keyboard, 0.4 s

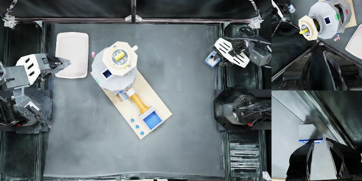R 391 792 216, -2 100 -1, 78 1 -63, 24. L -190 493 121, 62 73 28, -73 67 -14, 24. Camera 846, 2 99 10, 100 -2 0

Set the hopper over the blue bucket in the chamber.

R> r1
